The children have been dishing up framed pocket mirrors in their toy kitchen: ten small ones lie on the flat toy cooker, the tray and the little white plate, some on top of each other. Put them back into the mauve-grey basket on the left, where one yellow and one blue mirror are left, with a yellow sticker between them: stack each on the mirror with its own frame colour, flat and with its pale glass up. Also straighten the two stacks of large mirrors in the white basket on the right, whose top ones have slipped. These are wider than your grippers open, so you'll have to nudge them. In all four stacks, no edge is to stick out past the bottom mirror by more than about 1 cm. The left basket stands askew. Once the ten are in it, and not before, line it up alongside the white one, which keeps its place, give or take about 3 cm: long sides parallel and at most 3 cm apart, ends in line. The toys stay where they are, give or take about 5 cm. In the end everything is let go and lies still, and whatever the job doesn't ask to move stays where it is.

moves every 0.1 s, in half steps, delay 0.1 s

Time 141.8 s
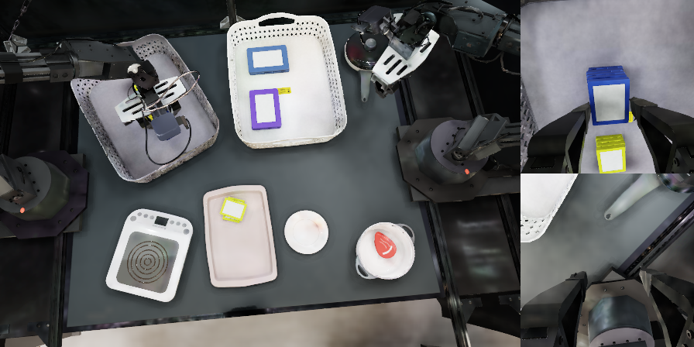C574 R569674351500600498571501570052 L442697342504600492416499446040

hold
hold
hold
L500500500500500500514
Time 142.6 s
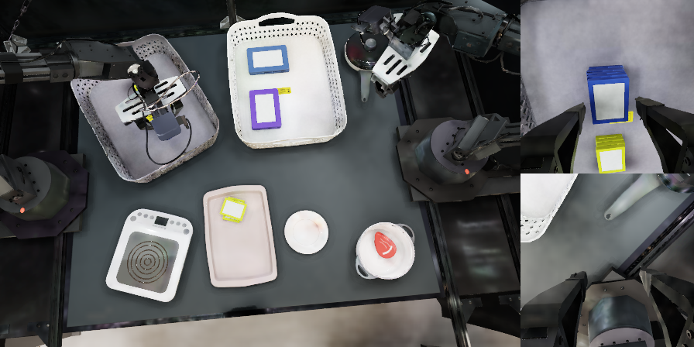C574 R569674351500600498571501570052 L441697342504600493416499446052

hold
L504490502
L504480502
L508462497500494500500
L515444493502488500500
L535430467504482500500
L554424443504478500500
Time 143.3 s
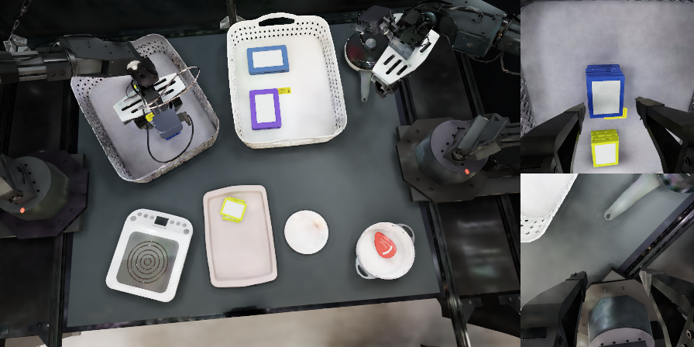C574 R569674351500600498571501570052 L442693341502600492420497440052

L579432413506476499500
L590444398506472499500
L601464387506472499500
L602486385504472500500
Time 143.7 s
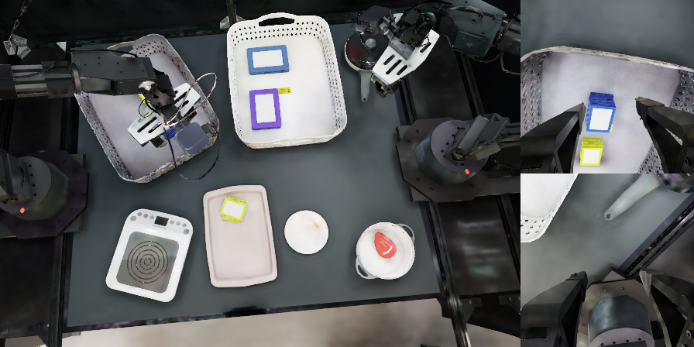C574 R569674351500600498571501570052 L454683325501600495433497426052

L599512387504472500500
L599530387504472500500
L594542397504470498500
L590550402504470498500
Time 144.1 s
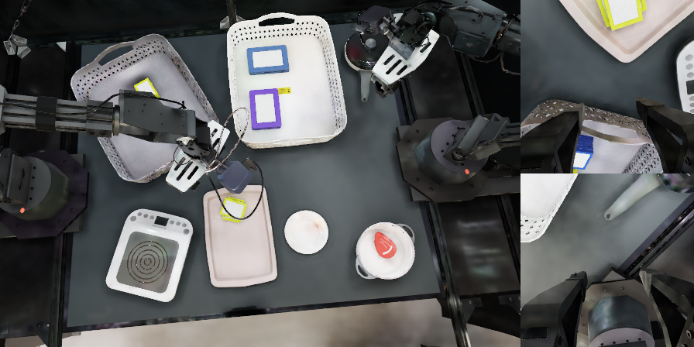C574 R569674351500600498571501570052 L470687305498600498449497414052

L576546421504472498500
L564540436504476498500
L546524458502482496500
L535512475503486494500
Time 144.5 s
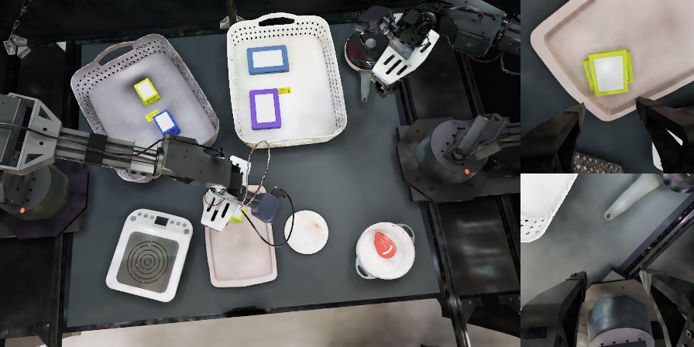C574 R569674351500600498571501570052 L481697292496600500465499406052

L521500490503492494500
L517490496
L514486497
L514486499
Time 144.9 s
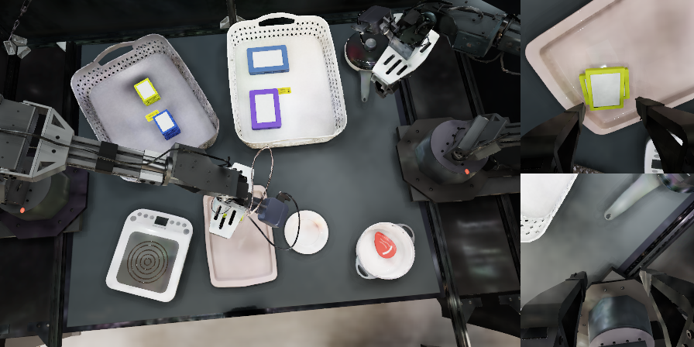C574 R569674351500600498571501570052 L483700290496600501470500404052

L512488497
L512486497
L510488497
L508492499
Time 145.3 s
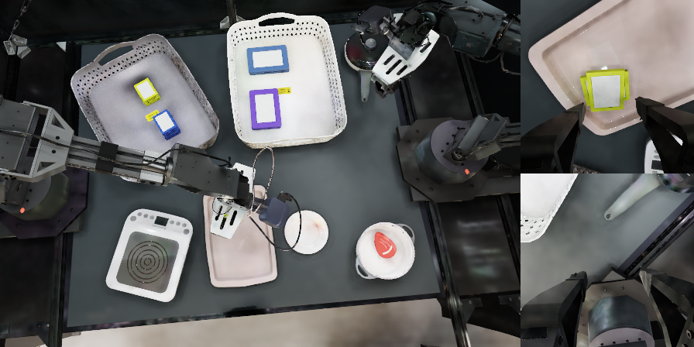C574 R569674351500600498571501570052 L484699290497600501470501405052

L504494500
L502496502
L502496500
L502496500
L502496500
L500496500
L500496500
L500496500
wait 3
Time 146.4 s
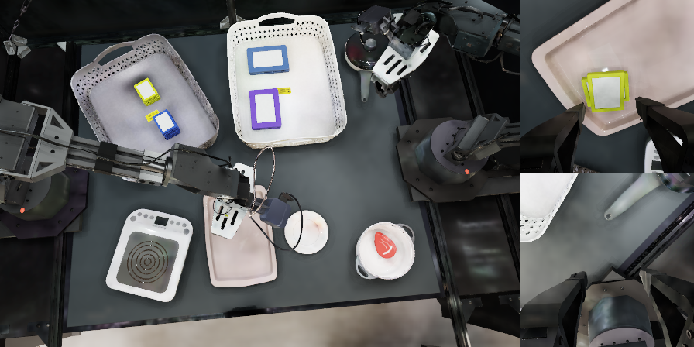C574 R569674351500600498571501570052 L484698289499600501470501405052

hold
L500506502
L498516504
L498528504500502502500
L494538503
L490540503499502506500
L487536505499502506500
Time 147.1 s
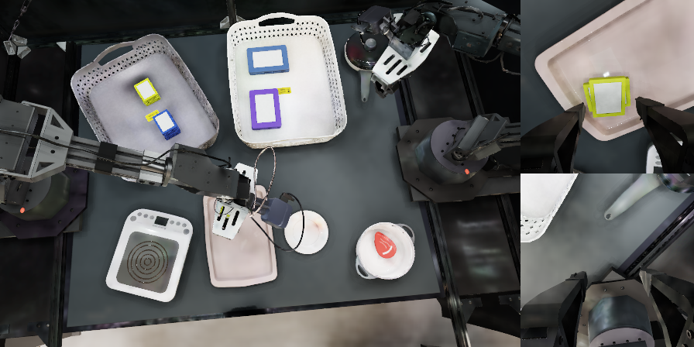C574 R569674351500600498571501570052 L486699289501600501470502405052

L488530503499502508500
L488526503499500508500
L489522505499500506500
L489522505499500506500
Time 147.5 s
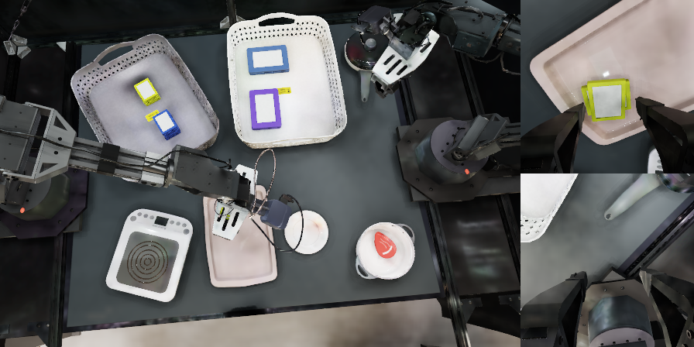C574 R569674351500600498571501570052 L486701289501600501469501405052

L489522505501500506500
L490518503
L494510503
L496506502
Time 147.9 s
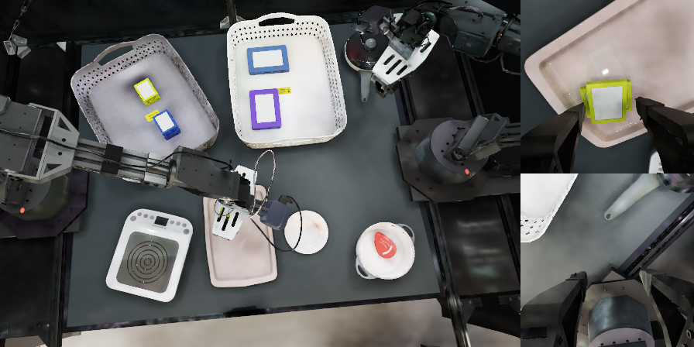C574 R569674351500600498571501570052 L485703289499600501469501405052

hold
hold
hold
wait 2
L500498500500500500482
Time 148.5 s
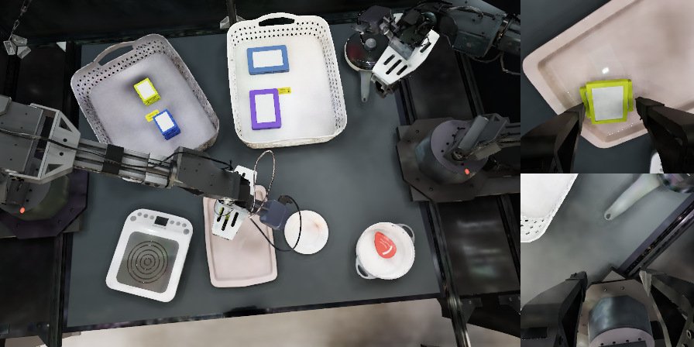C574 R569674351500600498571501570052 L484703290498600501469501405052

L500498500500500500482
L500498500500500500489
L500498500500500500494
L500500500500500500494
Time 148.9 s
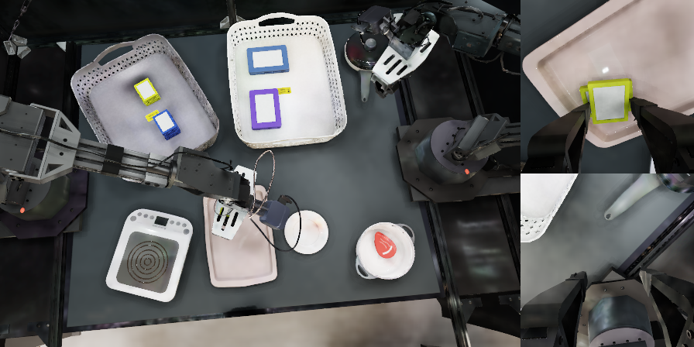C574 R569674351500600498571501570052 L484703290498600501469501405040

L500500500500500500494
L502490500500500500504
L504482500
L499464506498504498500
L499446512498510496500
L482426538499516494500
